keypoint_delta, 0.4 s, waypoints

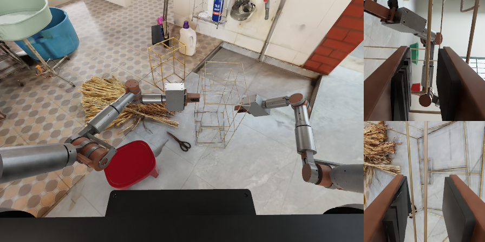R 325 709 561, -59 72 37, 75 66 -7, 22. L 71 552 505, 100 3 4, 3 -100 1, 16. Base. Camera 955, 0 83 56, 100 0 0

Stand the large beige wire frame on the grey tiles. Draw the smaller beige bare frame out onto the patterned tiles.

R483521511505503501498497502 L531497501499501501499501501 B500500500
